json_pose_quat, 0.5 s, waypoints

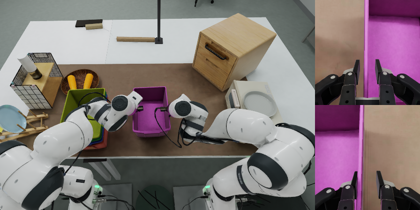R 423 -106 125, 53 11 -84, 6 -99 -9, 31. L 412 113 129, 45 -6 -89, 5 -99 9, 29. Camera -192 -17 1078, 56 -1 -83, -2 -100 0
{"right": {"position": [0.423, -0.106, 0.125], "rotation": [0.053, -0.960, -0.016, -0.276], "gripper": 0.031}, "left": {"position": [0.412, 0.113, 0.129], "rotation": [0.039, 0.971, 0.036, 0.231], "gripper": 0.029}}

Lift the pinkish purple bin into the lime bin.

{"right": {"position": [0.430, -0.102, 0.131], "rotation": [0.048, -0.959, -0.014, -0.278], "gripper": 0.030}, "left": {"position": [0.416, 0.110, 0.132], "rotation": [0.039, 0.972, 0.038, 0.228], "gripper": 0.030}}
